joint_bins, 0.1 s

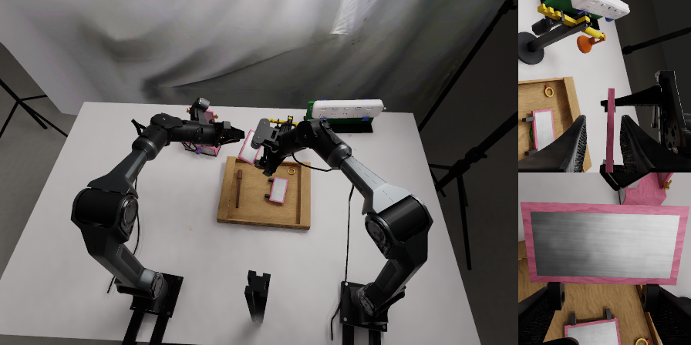R joints 31 102 -87 21 50 -52, 359 4 223, 25 51 -83, 95 -30 11, 72. L joints -1 101 -75 -72 58 32, 390 79 267, 31 -84 -44, -24 -52 82, 25. Camera -119 -6 930, 51 2 -86, 5 -100 0

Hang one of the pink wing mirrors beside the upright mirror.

128 128 128 128 128 128 78 128 128 128 128 128 128 62
